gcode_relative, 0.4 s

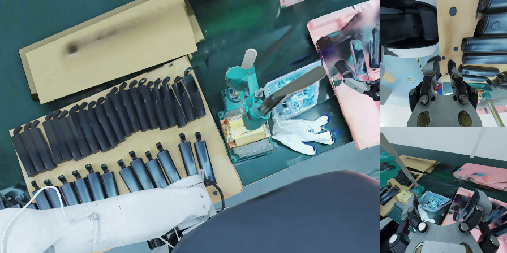R 361 -442 230, 89 37 -25, 38 -92 -1, 120. L 213 14 30, 0 0 -100, 100 4 0, 15. Camera 191 29 1056, 20 -8 -98, -38 -92 0

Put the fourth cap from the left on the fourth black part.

T2 G91 G1 X0.8 Y0.8 Z-4.0 A0.0 B0.0 C0.0 S16.3
